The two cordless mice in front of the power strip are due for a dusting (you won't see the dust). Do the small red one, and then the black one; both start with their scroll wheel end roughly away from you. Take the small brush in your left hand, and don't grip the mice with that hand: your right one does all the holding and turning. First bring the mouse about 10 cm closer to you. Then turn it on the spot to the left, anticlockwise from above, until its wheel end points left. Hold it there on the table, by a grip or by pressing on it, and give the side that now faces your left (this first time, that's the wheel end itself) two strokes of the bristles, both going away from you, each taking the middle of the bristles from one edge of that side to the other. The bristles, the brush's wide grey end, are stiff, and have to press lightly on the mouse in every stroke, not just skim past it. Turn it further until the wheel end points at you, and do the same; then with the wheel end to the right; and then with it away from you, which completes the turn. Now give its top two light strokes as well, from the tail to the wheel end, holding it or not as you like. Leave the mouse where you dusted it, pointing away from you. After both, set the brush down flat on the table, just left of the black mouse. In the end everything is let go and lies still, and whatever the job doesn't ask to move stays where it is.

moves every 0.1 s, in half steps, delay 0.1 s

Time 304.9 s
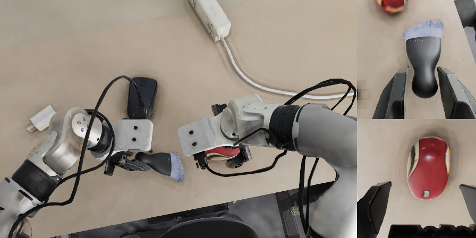C576 R524721293496600497474502596073e556644277 L491720286564576485490489401028e440676253

R492494503
R494496503
R496498501
hold
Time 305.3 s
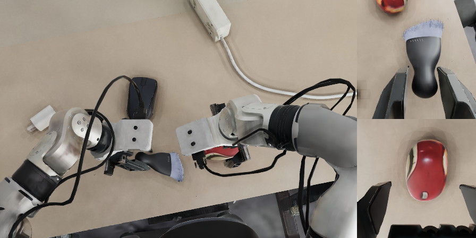C576 R523720293496600498474501596073e556644277 L491720286564576485490489401028e440676253

hold
hold
R498506502502502500500
R497514504500506500500
R498530502500508500500
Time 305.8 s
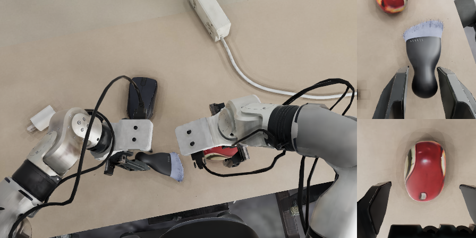C576 R522721293495600498474500597073e555645277 L491720286564576485490489401028e440676253

R497542504500510500500
R499542504500508500500
R499538504500508502500
R501522504502506502467
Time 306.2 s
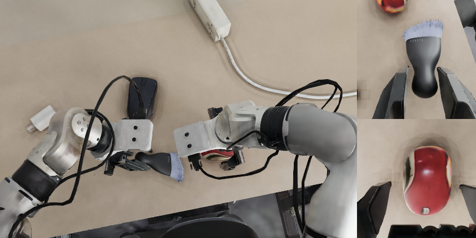C576 R522728293496600498478501598073e554649279 L491720286564576485490489401028e440676253

R500510502500502500467
R500502502500500500480
R500502500500500500490
R500502500500500500490
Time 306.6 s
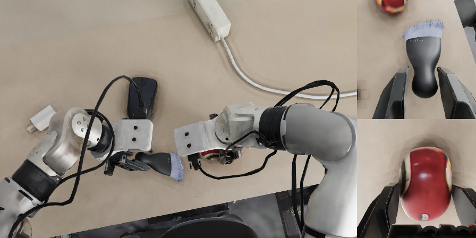C576 R522729294495600499479500598051e554650279 L491720286564576485490489401028e440676253

R500502500500500500490
R502502500
R502502500
R502502500500488500490
R502502500500474500490
R502500498500444500490
R504500499500420498490
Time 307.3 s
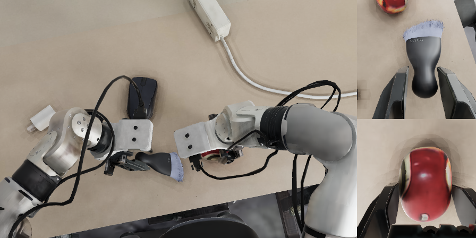C576 R521729294494600498467500594051e554651279 L491720286564576485490489401028e440676253

R510498501500396498490
R516498504503384496490e516514500
R520498505503376496490e516522502
R519498507504374497490
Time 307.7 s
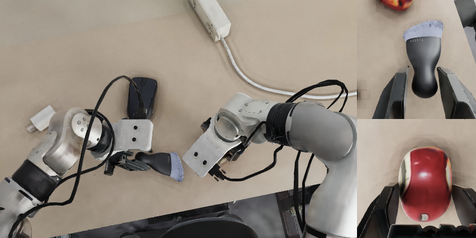C576 R523729292496600492416501555051e555652280 L491720286564576485490489401028e440676253

R515498508504384497490
R515498506504396497490
R513500506503422496490
R511500506503444496490
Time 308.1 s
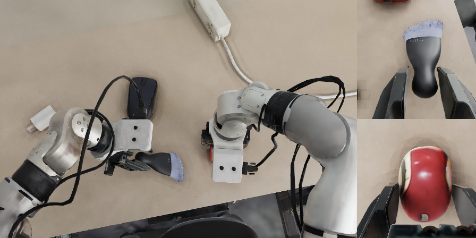C576 R524729292499600492400499494051e554655281 L491720286564576485490489401028e440676253

R507502505502472498490
R507504507504488499490
R505504507502498498518
R507504507503500496518
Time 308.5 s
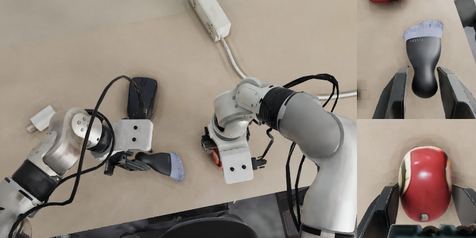C576 R524729292500600493402498480056e552656281 L491720286564576485490489401028e440676253

R505502505503502496512
R506500503e508506499
R504500503e508506499
hold
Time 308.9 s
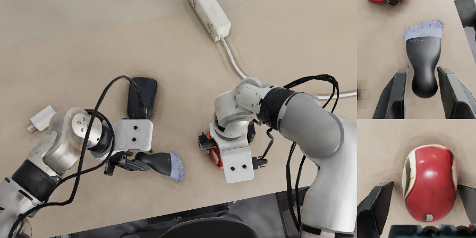C576 R525729292501600493402500482068e553656281 L491720286564576485490489401028e440676253

hold
R502476502
R500454502
R499450490512500504500
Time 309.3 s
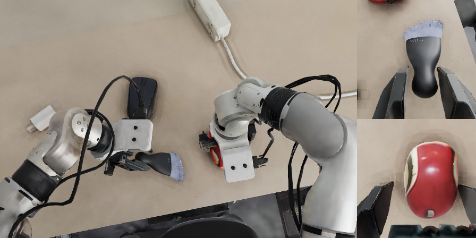C576 R526726294503600496402502481068e555654280 L491720286564576485490489401028e440676253

R497462475519500507500
R499484476515500506460
R498502486508496501460
R496510497502498500466 L518504498498502500490
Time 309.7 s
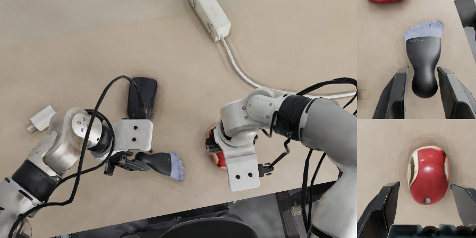C576 R526721290500600503402500481035e559649278 L491720286564576485490489401028e441677254

R498510500500500500485 L537508497498504498490
R500514500500500500495 L561514494496508499490
R500514502 L577516494496510499490
R500516502 L569514495496510501490
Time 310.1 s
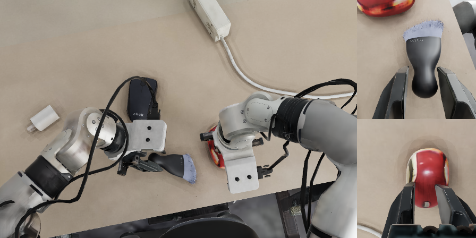C576 R525723290499600504402500480020e558649278 L501722285565573481485487402028e444679257

R502518500 L553514497497506504490
R504516499 L524510501
R504516499 L508506503
R504516499 L499502504
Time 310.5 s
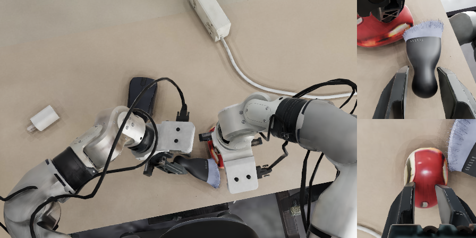C576 R525723290499600504402500479020e558650278 L508723284564573478483485403028e449681261

R504516499
R504514499
R506514499
R504516499
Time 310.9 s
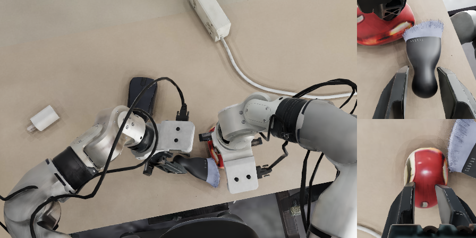C576 R525723290499600504402500479020e558650278 L508723285564574478483486402028e449681261

R504516499
R504516499
R506514499
R504514499
R504516499
R504516499
R504514499 L504502499
R506514499 L506502499498500502490
R504516499 L508500503
R504516499 L507500509500498502490
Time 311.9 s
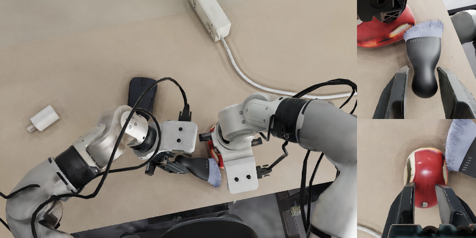C576 R525723290499600504402500479020e558650278 L509723285563574478482486403028e450681262

R504514499 L497502526502494500490
R506514499 L487502541504492501490
R506516499 L481500550504490501490
R504516499 L483498554506490501490
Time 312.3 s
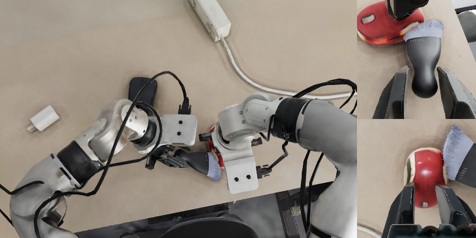C576 R525723290499600504402500479020e558650278 L507724289563575479485485402028e451681264

R504516499 L486498557508488501490
R504516499 L488498559508488499490
R504514499 L490498559508488499490
R506514499 L492496563508488499490
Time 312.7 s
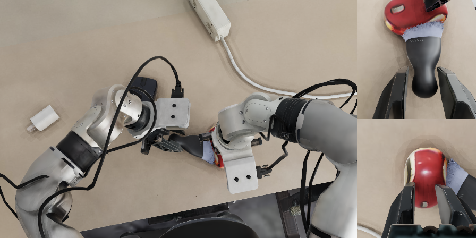C576 R525723290499600504402500479020e558650278 L505724297563575483490486402028e454680266

R506516499 L493496566510486499490
R504516499 L495496564510486499490
R504514499 L485488540508492499490
R504514499 L470478514
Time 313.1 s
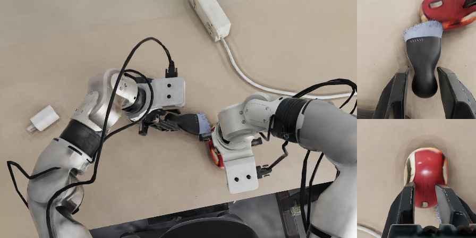C576 R525723290499600504402500479020e558650278 L504724307564577492497491400028e456679267

R504516499 L470478470498504498490
R504516499 L486478436496512497490
R504514499 L512486411493518495490
R506514499 L525492406491518495490
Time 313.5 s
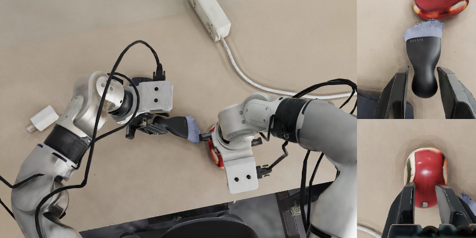C576 R525723290499600504402500479020e558650278 L499721299562577488493490401028e451678264

R504514499 L538510410491518495490
R504516499 L550524414491516495490
R504516499 L546520444494510497490
R504514499 L534510474496504499490
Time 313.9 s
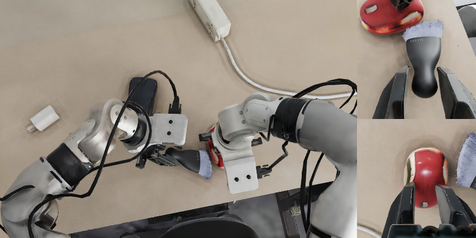C576 R525723290499600504402500479020e558650278 L506723285563575479483487402028e449680262

R506514499 L518502498
R506514499 L511500508
R504516499 L497500526500494500490
R504516499 L487500539502490500490
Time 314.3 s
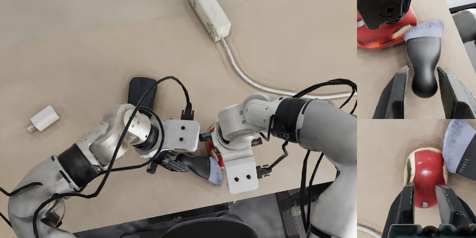C576 R525723290499600504402500479020e558650278 L509724286562575478483485403028e451681263

R504514499 L483500548504490499490
R504514499 L485498552504490499490
R504514499 L488498557506490499490
R504516499 L488496561508488501490
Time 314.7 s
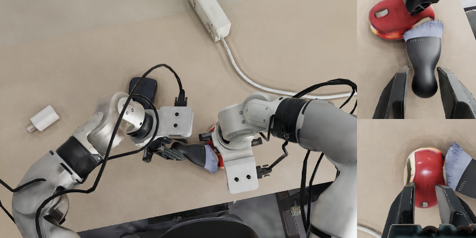C576 R525723290499600504402500479020e558650278 L506724293563575481488485402028e453680264

R504516499 L490496561510486499490
R504516499 L492496563510486499490
R506514499 L494496564510488499490
R506514499 L494496564508488499490
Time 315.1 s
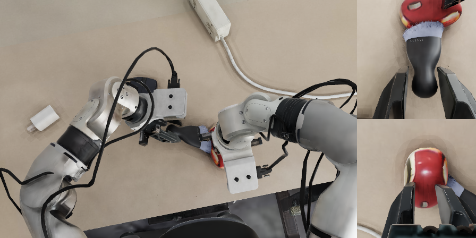C576 R525723290499600504402500479020e558650278 L504724302563577487494488401028e455679267

R504516499 L485488540506492499490
R504516499 L470480514
R501500496498506500500 L464470467500502498490
R499484496498508500500 L475460432498508498490
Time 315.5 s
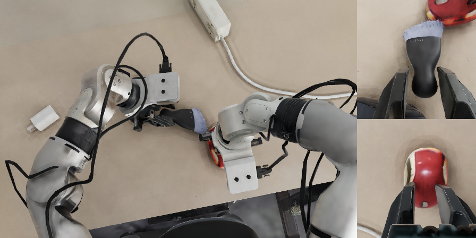C576 R525723290499600504402500479020e558649278 L499722307563578492498492400028e454678266

R497482494494516501519 L488460410495512495490
R497484490487522506519 L496466407493514495490
R497486492478542513511 L499476429495510495490
R498482498473558521500 L503484450497508496490
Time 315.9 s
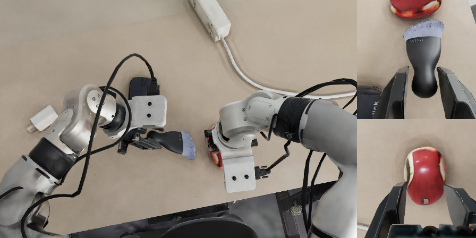C576 R525720290497600501400497493039e560649277 L496716292562577486492489401028e445675260

R501484496464578525500 L505492474497504496490
R503486496458590529500 L502496488
R501492496453598532500 L501498496
R500496498453602534500e557534477
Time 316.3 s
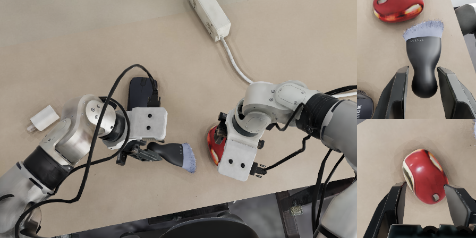C576 R526718291477596485411486544039e567651275 L496715289563576485489489401028e443675258

R500502500453600534500e556536473
R496504501455598534500
R490502503462584531500
R492506503466576528500
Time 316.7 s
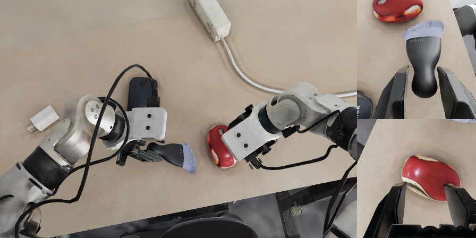C576 R527720292451585483455491589039e576656271 L496715289564576484490488401028e443675258

R492506501475556521500
R492506499480540515500
R494510497488522511500 L508494499499502504490
R496514497493510505500 L515490496497504506490
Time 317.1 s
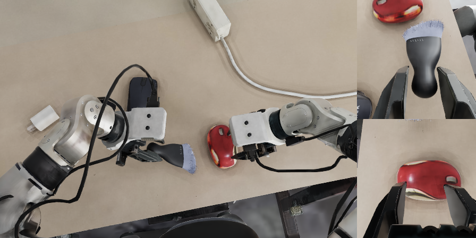C576 R527721292439579489481499598039e578658269 L496715289563576484490488401028e445675259

R500514498 L550498489494508511490
R500514498 L579508480492510513490
R504514499498502502492 L579516480492510515490
R506518499498502502492 L556520485494504515490
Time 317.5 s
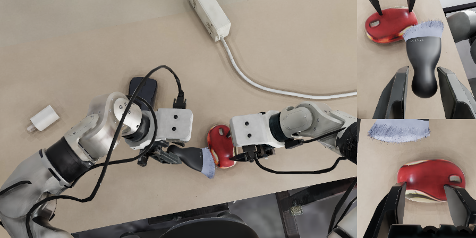C576 R526723292438577489481500598038e579659269 L509714286558578478484484403028e450675264

R506518499498502500494 L529514494497500510490
R506516501 L508508501
R506516503499506496500 L497502504
R506516503499506496500
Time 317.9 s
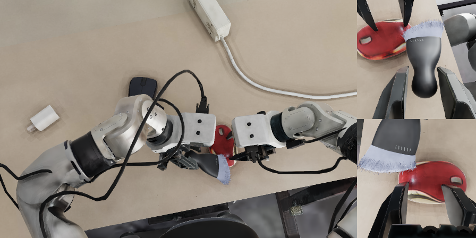C576 R526722292436576488480499598034e579660269 L512716285555580476485482403028e455675268

R506516503499506496500
R506516503499506496500
R506516503499506496500
R506516503499506496500
R506516503499506496500
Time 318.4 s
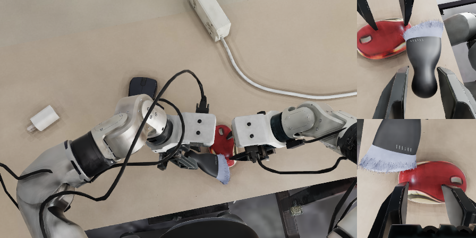C576 R526722292436576488480499598034e579660269 L512716285555580477485482403028e455675268

R506516503499506496500
R506516501499506496500
R506516503499506496500
R506516503499506496500
R506516501499506496500 L502508500
R506516503499506496500 L502514500
R506516501499506496500 L501516504502498498490
R506516501499506496500 L499518508
R506516503499506496500 L495508524502496500490
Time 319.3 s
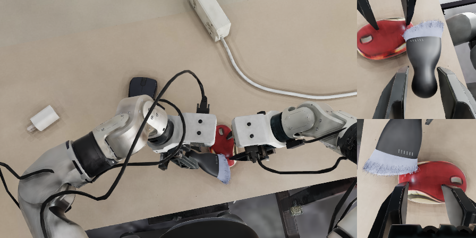C576 R526722292436576488480499598034e579660269 L513718286556580477485483403028e455676268

R504516501499506496500 L491500539504494501490
R506516501499506496500 L487498549506490501490
R506516501499506496500 L487498553506490501490
R504516501497506496500 L487500555506490503490
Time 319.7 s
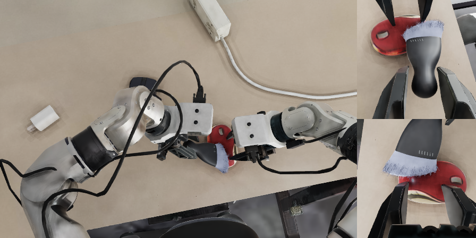C576 R526722292436576488480499598034e579660269 L511718292557580480489484402028e457675269

R504516501497506496500 L485504554508490503490
R506516501499506496500 L483510554508490503490
R506516503499506496500 L485512552506490503490
R506516501499506496500 L485512554506490503490
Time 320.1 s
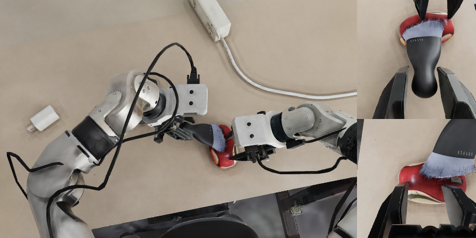C576 R526722292436576488480499598034e579660269 L510718302557581486494487401028e460674270

R506516503499506496500 L483512552506490503490
R506516501499506496500 L485490534506492503490
R506516501499506496500 L490466517
R506516501499506496500 L502462472498506502490
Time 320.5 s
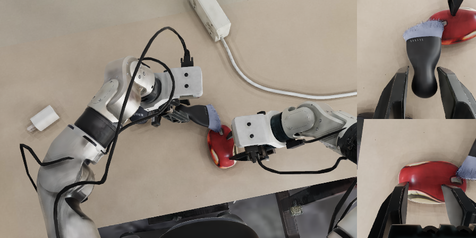C576 R526722292436576488480499598034e579660269 L507717309556582492500491400028e461673271

R504516501499506496500 L514468437494512499490
R504516501499506496500 L522482412490516497490
R504516501497506496500 L525492406488518496490
R504516501499506496500 L523512406488518496490
